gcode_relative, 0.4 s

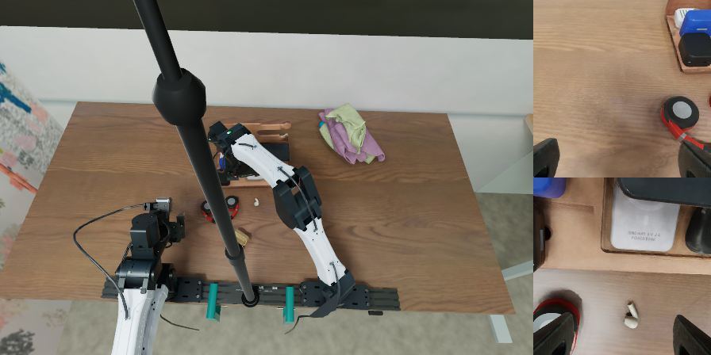R 366 36 109, 17 -13 -98, 15 -98 16, 59. L 194 253 145, 83 1 -56, 1 -100 0, 72. Camera -152 -36 1001, 49 0 -87, 3 -100 1

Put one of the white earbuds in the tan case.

T1 G91 G1 X-29.7 Y-97.8 Z-12.4 A-3.3 B17.0 C5.6 S49.0
T2 G91 G1 X0.0 Y0.0 Z0.0 A0.0 B0.0 C0.0 S72.4
